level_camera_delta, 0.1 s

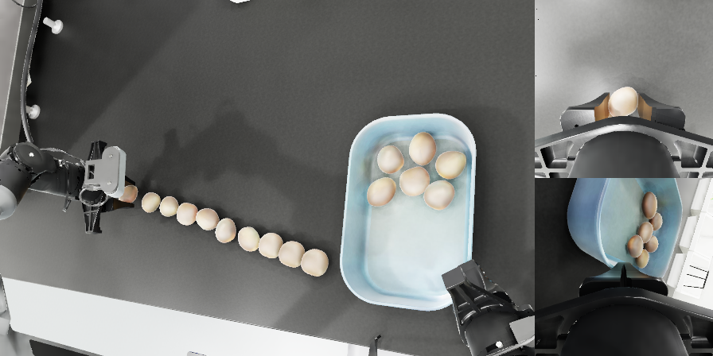R -106 623 49, -31 57 76, -24 -82 52, 0. L -705 661 223, 0 100 2, -2 -2 100, 36. Camera 693, -50 83 26, 86 52 0

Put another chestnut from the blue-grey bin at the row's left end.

R502505497497500499500 L501504505502498498481
